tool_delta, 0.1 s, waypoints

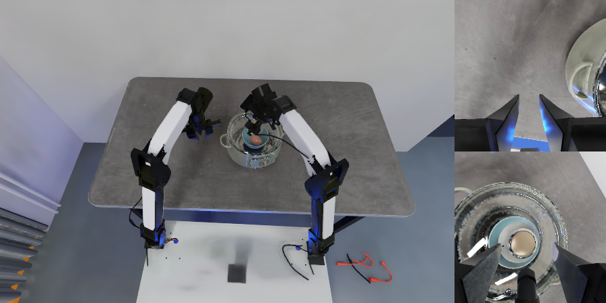R 114 762 591, -14 87 47, 63 -29 72, 62. L -107 806 540, 5 100 7, 97 -6 25, 25. Camera 987, -1 86 51, 100 1 0

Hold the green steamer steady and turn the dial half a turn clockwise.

R475484497497498469499 L500499501500500500501
